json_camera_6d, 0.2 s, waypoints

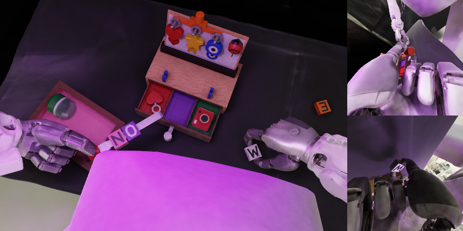R 202 92 751, -32 36 87, 31 91 -26, 31, tips -49 -75 199, -46 -116 198, -26 -77 97, -6 -78 92, 12 -86 82. L -164 79 627, 92 38 -11, 0 27 96, 18, tips -45 83 193, -43 113 194, -27 81 95, -5 83 90, 13 89 80. Camera 794, 0 -28 -96
{"right": {"position": [0.202, 0.092, 0.751], "rotation": [0.892, -0.191, 0.410, 0.314, 0.913, -0.259], "gripper": 0.031, "thumb": [-0.049, -0.075, 0.199], "index": [-0.046, -0.116, 0.198], "middle": [-0.026, -0.077, 0.097], "ring": [-0.006, -0.078, 0.092], "little": [0.012, -0.086, 0.082]}, "left": {"position": [-0.164, 0.079, 0.627], "rotation": [-0.400, 0.883, -0.245, 0.003, 0.269, 0.963], "gripper": 0.018, "thumb": [-0.045, 0.083, 0.193], "index": [-0.043, 0.113, 0.194], "middle": [-0.027, 0.081, 0.095], "ring": [-0.005, 0.083, 0.090], "little": [0.013, 0.089, 0.080]}}

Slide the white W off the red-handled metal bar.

{"right": {"position": [0.202, 0.093, 0.757], "rotation": [0.892, -0.191, 0.410, 0.314, 0.913, -0.259], "gripper": 0.000, "thumb": [-0.049, -0.075, 0.199], "index": [-0.046, -0.116, 0.198], "middle": [-0.026, -0.077, 0.097], "ring": [-0.006, -0.078, 0.092], "little": [0.012, -0.086, 0.082]}, "left": {"position": [-0.165, 0.079, 0.627], "rotation": [-0.400, 0.883, -0.245, 0.003, 0.269, 0.963], "gripper": 0.000, "thumb": [-0.044, 0.083, 0.193], "index": [-0.043, 0.113, 0.194], "middle": [-0.027, 0.081, 0.094], "ring": [-0.005, 0.083, 0.090], "little": [0.013, 0.089, 0.080]}}
